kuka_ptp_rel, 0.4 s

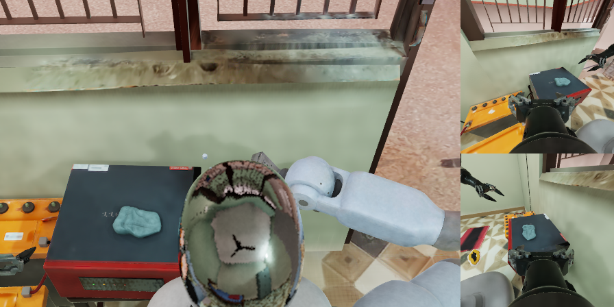R joints 5 39 -44 121 72 -41 -3, 415 67 704, 27 74 -61, 94 -35 -1, 103. L joints 129 -52 -111 -123 -51 34 52, 297 446 760, 76 -31 -58, -39 -92 -2, 103. Camera -257 18 1710, 63 -2 -78, -3 -100 0

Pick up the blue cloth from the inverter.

R: PTP_REL {A1 7.90, A2 11.74, A3 -8.75, A4 -4.96, A5 4.68, A6 -0.01, A7 4.06}
